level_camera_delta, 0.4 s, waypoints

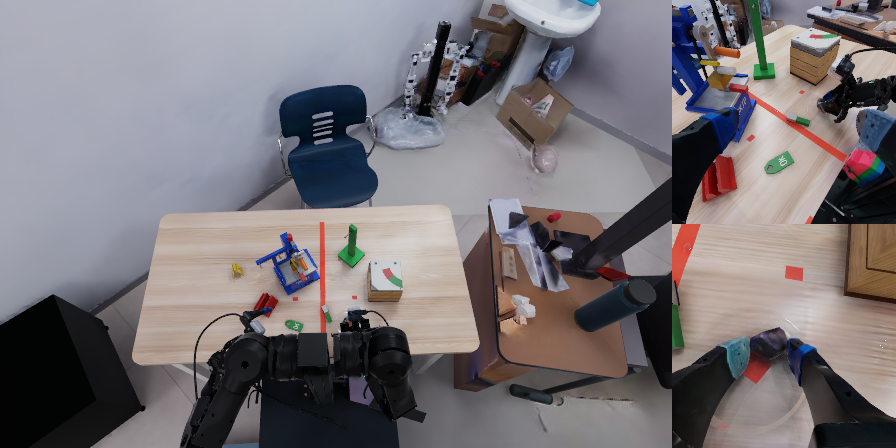R 55 1352 396, -10 66 74, 99 -2 15, 29. L -168 1135 318, 73 24 65, 66 4 -75, 94. Camera 1368, 0 87 50, 100 0 0

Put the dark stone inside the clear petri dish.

R506500507499501501471 L500500500500500500500
